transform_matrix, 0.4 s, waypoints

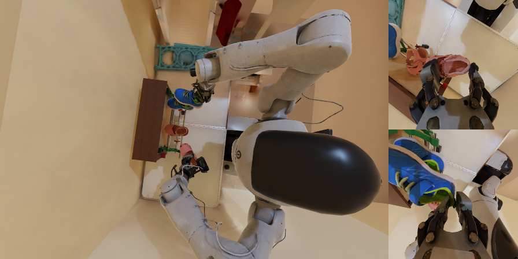R 300 -253 400, 4 20 -98, -93 -34 -11, 12. L 316 84 347, -28 -43 -86, -53 82 -23, 68. Camera 323 -55 1189, 1 -4 -100, -99 -12 0
right matrix: 0.355 -0.934 0.038 0.300 -0.919 -0.341 0.199 -0.253 -0.173 -0.106 -0.979 0.400; gripper: 0.012
left matrix: -0.800 -0.529 -0.282 0.316 -0.390 0.816 -0.426 0.084 0.455 -0.231 -0.860 0.347; gripper: 0.068

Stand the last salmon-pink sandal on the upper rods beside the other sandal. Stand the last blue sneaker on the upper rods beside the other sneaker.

right matrix: 0.463 -0.882 -0.092 0.334 -0.868 -0.471 0.153 -0.170 -0.178 0.009 -0.984 0.404; gripper: 0.000
left matrix: -0.542 -0.835 -0.091 0.341 -0.666 0.493 -0.560 0.047 0.513 -0.243 -0.823 0.356; gripper: 0.038
